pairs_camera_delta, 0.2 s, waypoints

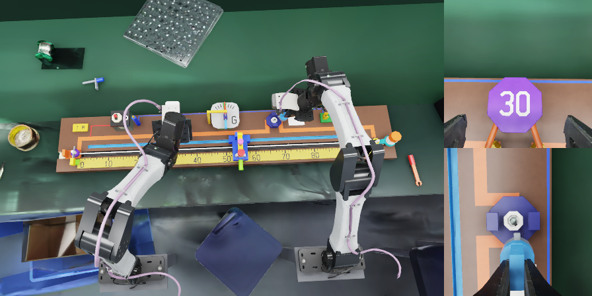R 218 -115 1061, -39 24 89, -4 -97 24, 9. L -157 -85 1048, -4 -49 87, 100 -4 2, 69. Camera 1084, 0 -27 -96

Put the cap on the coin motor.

R: position x=-1 y=+3 z=+8 rotation rx=-1.0 ry=-1.0 rz=+0.3 grip=-9 | L: position x=+0 y=+0 z=+0 grip=-1
